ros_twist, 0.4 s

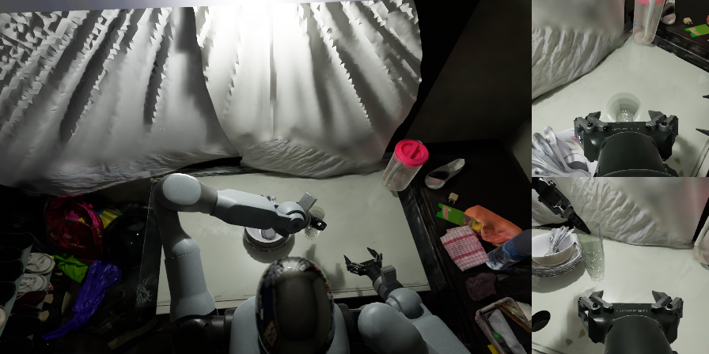R 307 -301 136, 79 22 -58, 27 -96 0, 95. L 434 -149 204, 40 -41 -82, -71 -71 0, 95. Camera -107 46 1352, 54 -1 -84, -4 -100 -1

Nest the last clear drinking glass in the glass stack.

right_twist: {linear: {x: 0.000, y: 0.000, z: 0.000}, angular: {x: 0.00, y: 0.00, z: 0.00}}
right_gripper: {position: 0.096}
left_twist: {linear: {x: -0.057, y: 0.058, z: 0.174}, angular: {x: 0.00, y: 0.00, z: 0.00}}
left_gripper: {position: 0.096}
